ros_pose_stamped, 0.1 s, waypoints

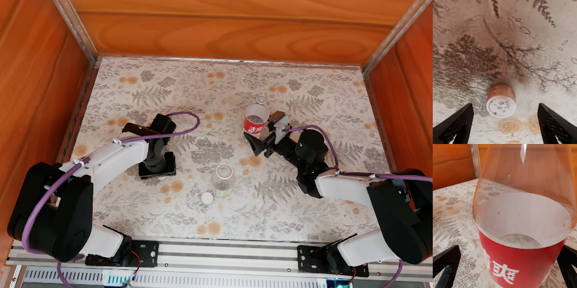R 369 -78 132, 71 68 -18, 70 -72 0, 91. L 239 221 29, 0 1 -100, 18 -98 -1, 59. Camera -4 50 779, 43 0 -90, 3 -100 2
right_pose: {position: {x: 0.3690, y: -0.0777, z: 0.1317}, orientation: {x: -0.713, y: -0.288, z: -0.592, w: 0.241}}
right_gripper: {position: 0.0910}
left_pose: {position: {x: 0.2389, y: 0.2208, z: 0.0289}, orientation: {x: -0.996, y: -0.088, z: 0.001, w: 0.005}}
left_gripper: {position: 0.0588}

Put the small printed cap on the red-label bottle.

right_pose: {position: {x: 0.3886, y: -0.0710, z: 0.1365}, orientation: {x: -0.713, y: -0.272, z: -0.602, w: 0.235}}
left_pose: {position: {x: 0.2357, y: 0.2236, z: 0.0163}, orientation: {x: -0.996, y: -0.094, z: 0.005, w: 0.006}}
left_gripper: {position: 0.0582}
